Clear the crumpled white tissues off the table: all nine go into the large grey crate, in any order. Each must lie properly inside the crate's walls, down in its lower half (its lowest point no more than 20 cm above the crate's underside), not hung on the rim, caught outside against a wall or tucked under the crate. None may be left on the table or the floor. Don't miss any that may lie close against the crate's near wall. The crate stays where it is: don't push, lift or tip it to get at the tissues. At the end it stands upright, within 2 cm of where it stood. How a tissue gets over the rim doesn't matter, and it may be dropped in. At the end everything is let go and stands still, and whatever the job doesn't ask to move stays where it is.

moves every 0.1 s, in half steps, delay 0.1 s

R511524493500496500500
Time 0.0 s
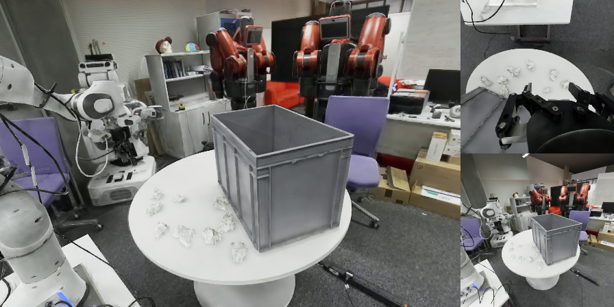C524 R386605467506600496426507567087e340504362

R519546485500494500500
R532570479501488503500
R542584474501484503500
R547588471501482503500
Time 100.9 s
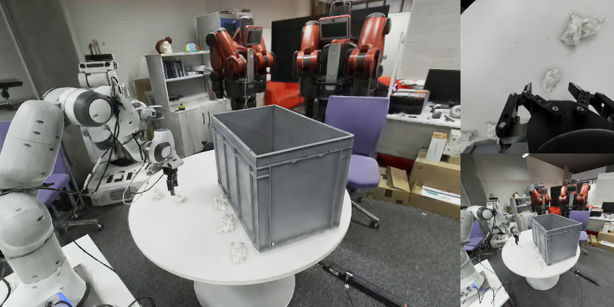C524 R413669507500600499494501600086e383530420

R511544525
R513546525
R512544527
R511546525
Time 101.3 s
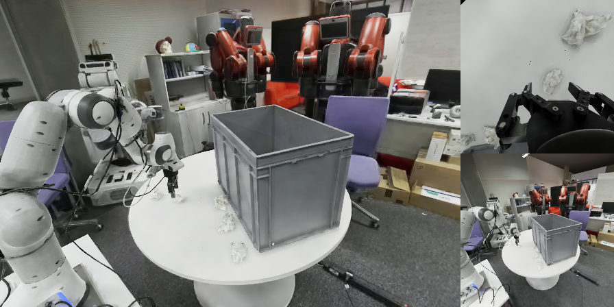C524 R413672507500600499494501600086e384531421

R511546525
R509546524
R509544524
R509542524
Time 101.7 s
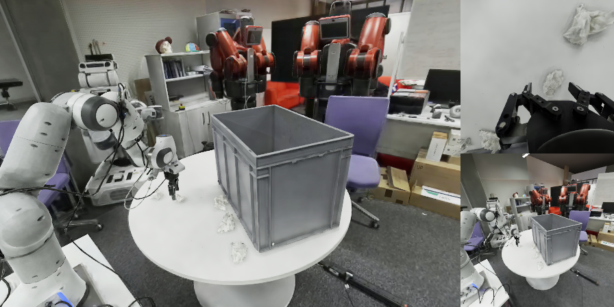C524 R413676507500600499494501600086e385534423

R509542524
R510542522
R510542522
R510542522
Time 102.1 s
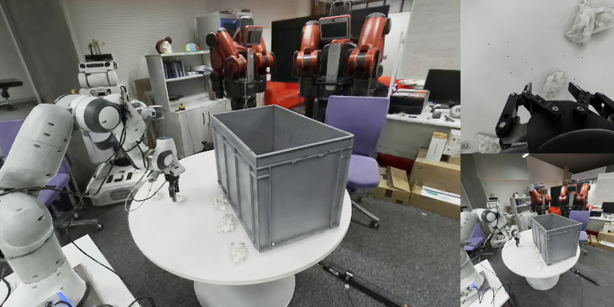C524 R413679507500600499494501600086e386536424

R510536522
R510530522
R510524522
R510522520
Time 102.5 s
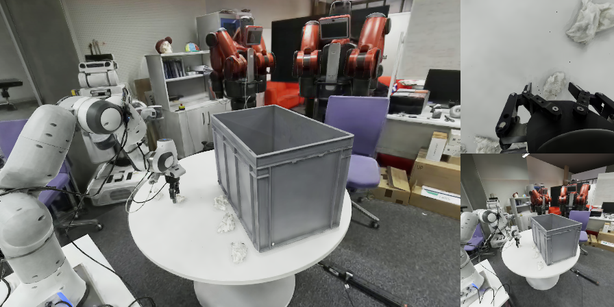C524 R413681508500600499494501600086e386537426

R509520518
R506516513
R504508508
hold
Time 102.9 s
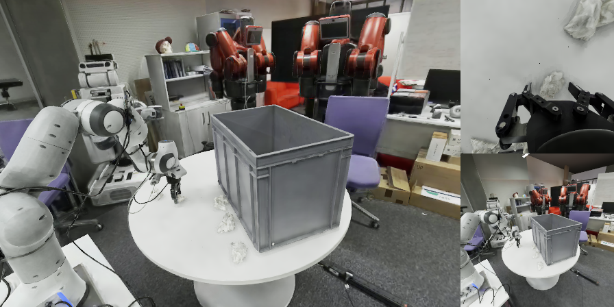C524 R415684510500600499495501600086e386540428

R501496498
R499494496
R497494495
R497494495
R497494495
R497494495
R497494495
R497494495
R497494495
R497494495
R497496495
R497496495
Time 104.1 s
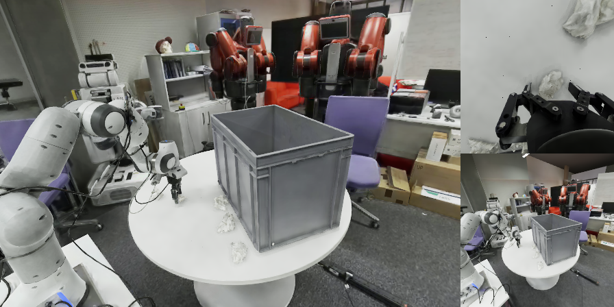C524 R415684511501600500495500600086e387541428

R497498495
R497498495
hold
hold
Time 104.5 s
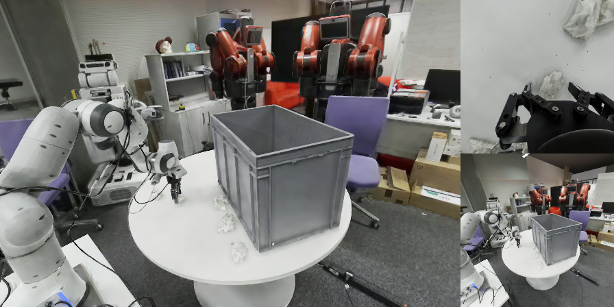C524 R415684510501600500495500600086e386540428

hold
hold
hold
R501502503500502500460
R502502501500502500460
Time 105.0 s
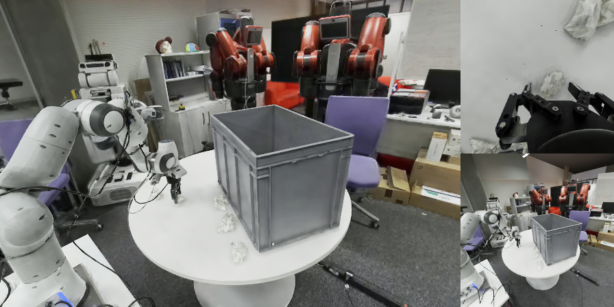C524 R415684510501600499495501600085e386540428

R501502503500500500460
R501502503500500500460
R501502503500500500460
R500502500500500500460
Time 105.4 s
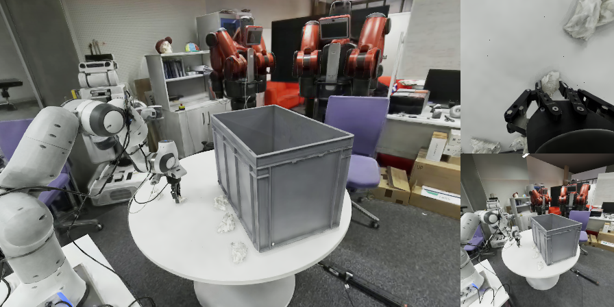C524 R415684510501600499495501600043e386540428

R500502500500500500460
R502502501500500500460
R500502500
R500502500
R500502500
R500502500
R500502500
R500502500
R500502500
R499502502
R502476501
R504452501
R511412499
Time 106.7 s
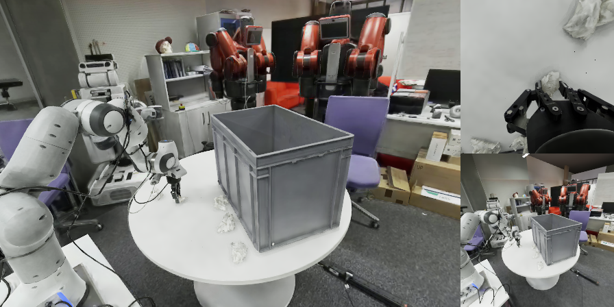C524 R415683510501600500495500600043e386539427

R514378494500498500490
R523352487503494499490
R525340481505490497490
R528338473506484496490
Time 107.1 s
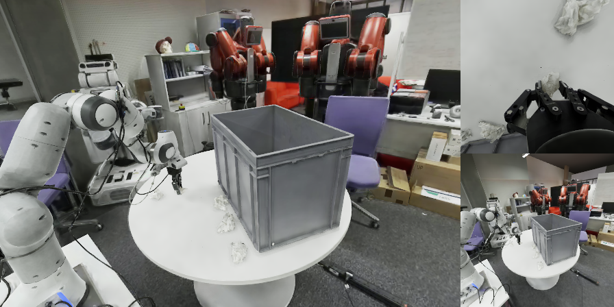C524 R419668512504600501495499600043e384532422

R528342471508482494490
R531348470508478494490
R533352471509478492490
R536356472507476490490
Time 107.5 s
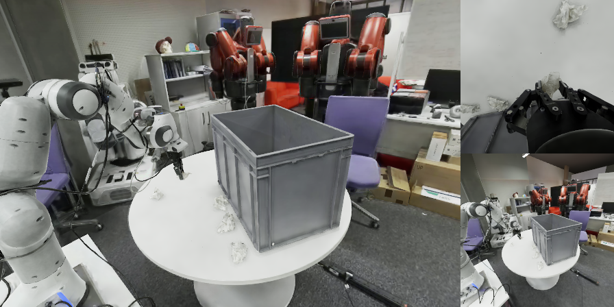C524 R427645510510599506487495599043e379521412

R538356474507476490490
R540358475508474488490
R543358476509472486490
R546360475509472484490
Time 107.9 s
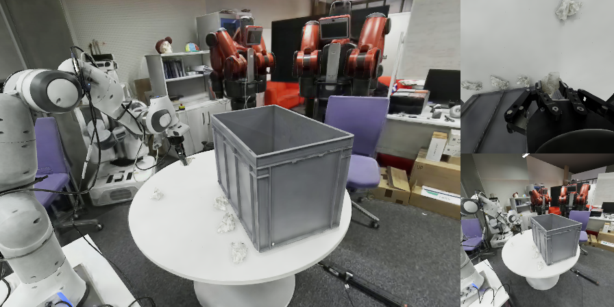C524 R436624508518598513477492597043e375514402

R546362475507472483490
R550362474508472482490
R552364475506472481490
R560366477506472481490
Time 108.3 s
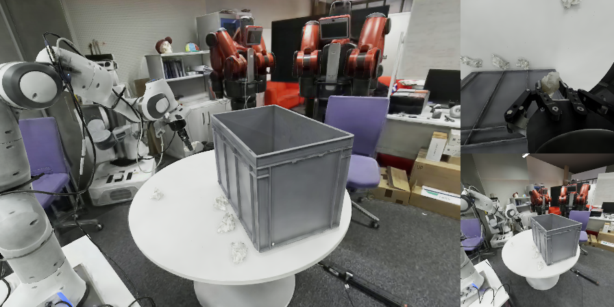C524 R445603506527594520464490593043e370509394

R567366482507472479490
R578370487507474479490
R586372494507474479490
R597380500507476479490
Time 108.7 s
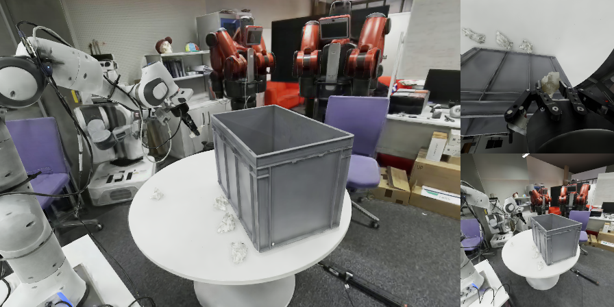C524 R456584502536590527452493587043e367507388

R604386504506476481490
R615398508506476481490
R624408513506476481490
R624432521506480483490
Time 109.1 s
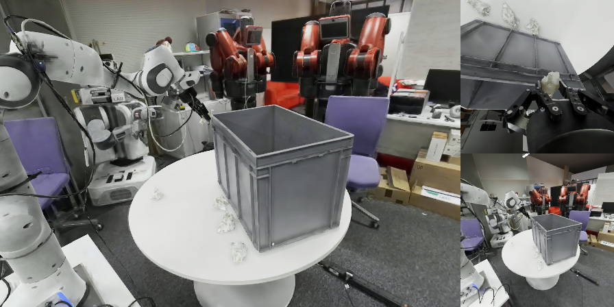C524 R471567499543584532443497582043e368507386

R619454530504482487490
R615468535504484489490
R585480536502486492490
R585484536504488493490
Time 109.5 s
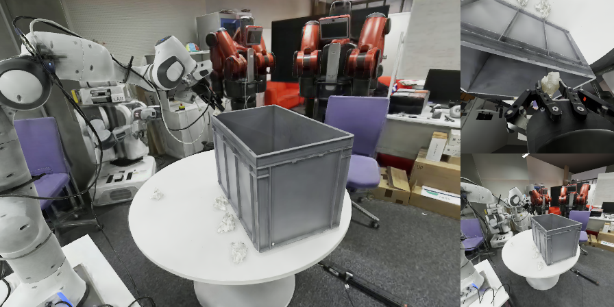C524 R486560499547581536438502579043e374509389

R589486535504488493490
R599486532505486491490
R583490529504488493490
R581496528504490495490
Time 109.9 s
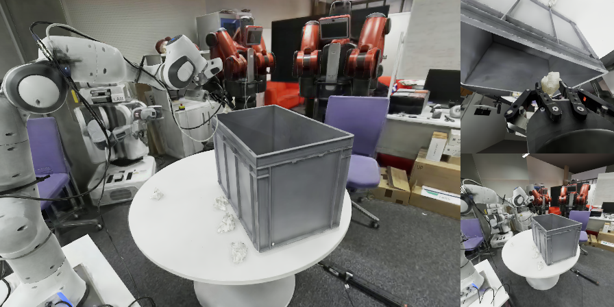C524 R497558500549579538436504576043e380512393

R572500530503492497490
R568498530503492497490
R562500529505492497490
R549500524504492499490
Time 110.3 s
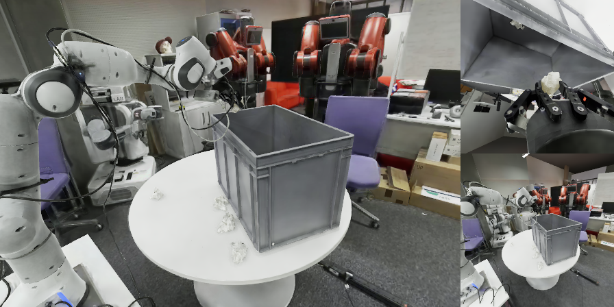C524 R506559501551577538435505576043e386516396

R543500522504492501490
R537498522502494501490
R533498521502494501490
R532500519502494501490
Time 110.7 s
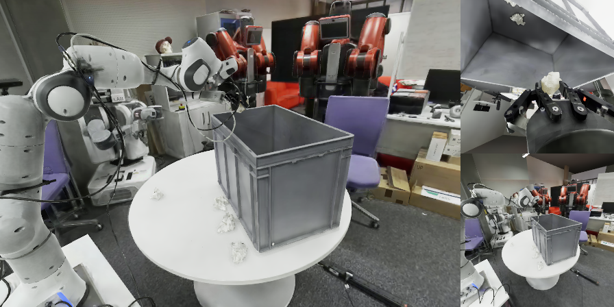C524 R511559503551576539435505575043e390518398

R531502516501494503490
R531504514501494503490
R527502515501494503490
R520500515501492503490
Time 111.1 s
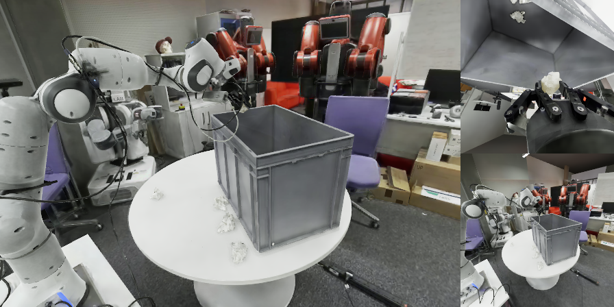C524 R514560503552576539435505576043e392520400

R514500515501492503490
R510498514501492503490
R508498513501494503490
R508500513501494503490
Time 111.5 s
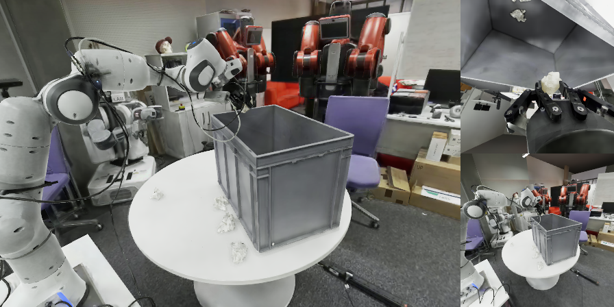C524 R515560503551576540434505575043e393521400

R509498511
R508500509
R504500506
hold
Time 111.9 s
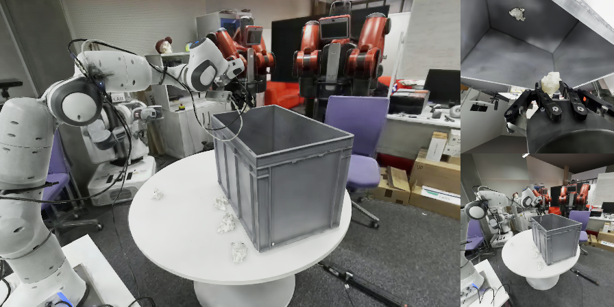C524 R516560505550576541433505574043e394523401

R497498501
R496498501
R496498499
R497500497
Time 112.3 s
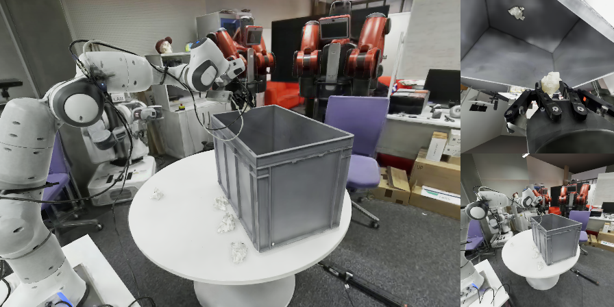C524 R517560505550576541432504574043e395523401

R497500497
R497500497
R497500497
R497500497
R497500497
R497500497
R497500497
R497500497
R497500497
R497500497
R497500497
R497500497
R494500498500500500540
R494500498500500500540
R490500499500500500540
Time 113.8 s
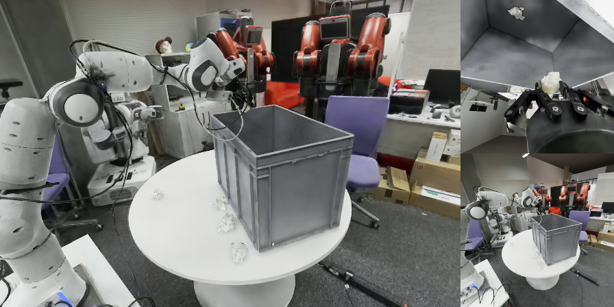C524 R517560505550576541432504574048e395523401

R487500500500500500534
R470502503500500500521
R454506506500500500507
R432510509498500499500
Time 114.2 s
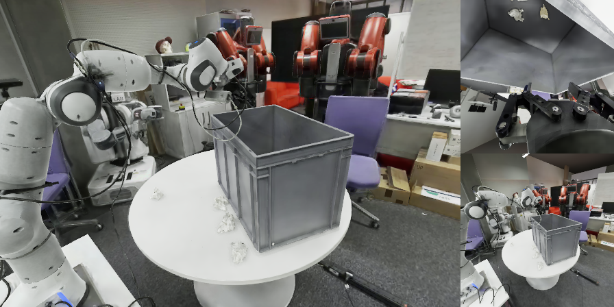C524 R514560505549577541432504573087e393522401

R416512513498500499500
R412512512496502499500
R409516508494502498500
R410518507494500498500
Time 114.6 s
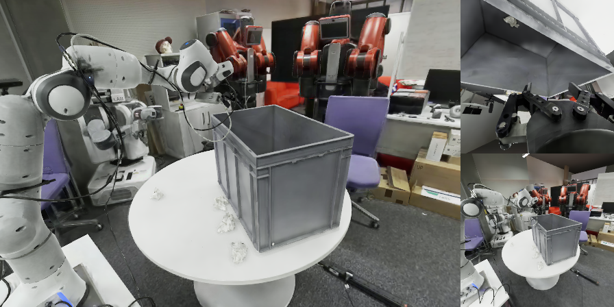C524 R502562508546579541430504571087e387517399

R412522505494500498500
R439516501
R441518502494500498500
R437520505492500498500
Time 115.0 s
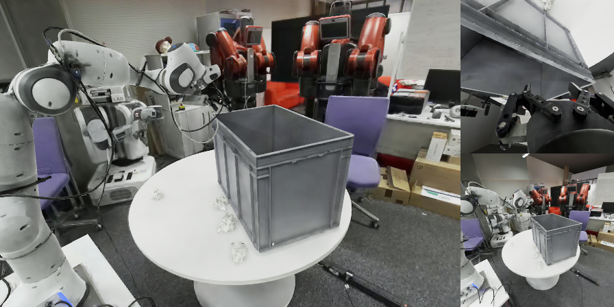C524 R488566509543581539427506569087e381513396

R426524508492498498500
R443518507494500498500
R439520506492500499500
R437522505492500499500
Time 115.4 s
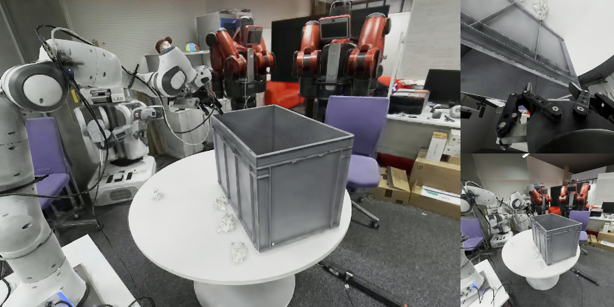C524 R478570511541583537425508565087e377511394

R429528506489498501500
R446522506492500499500
R444524505492498499500
R442528502489498501500
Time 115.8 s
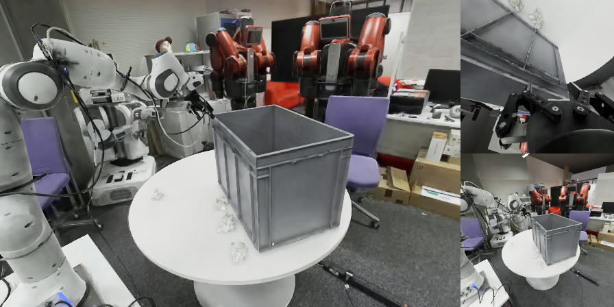C524 R467575513538586535422509562087e373510394

R433534506487496500500
R450524505490498499500
R448526506492498499500
R446530506489498501500
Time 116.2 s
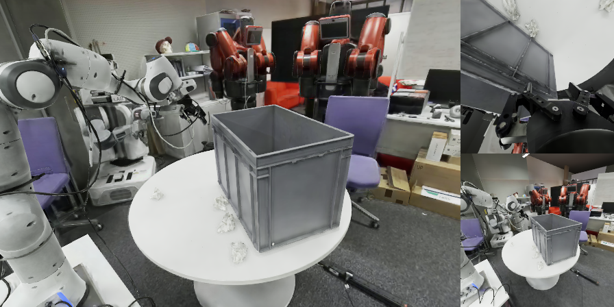C524 R456581514535588532419511557087e371509393

R439538506489496503500
R454528506491498501500
R454530506492498499500
R451534507489496501500
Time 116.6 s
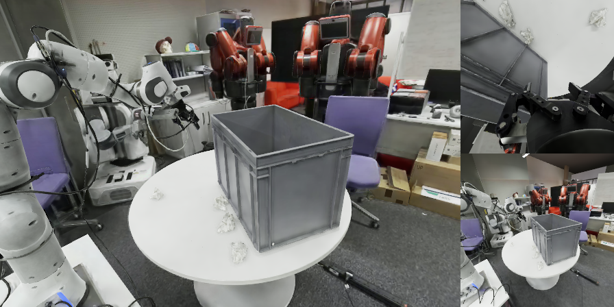C524 R447587515530591528416512553087e370509394

R443542509489494501500
R457530509492496499500
R458536512492496499500
R458542512489494501500
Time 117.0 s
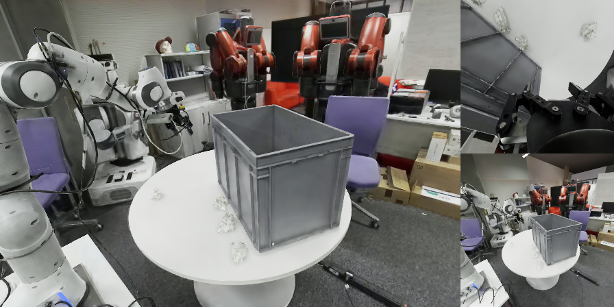C524 R437594515526593524413512548087e369509394

R451552516489494503500
R465540518491494501500
R465546522491494501500
R465554524491492501500
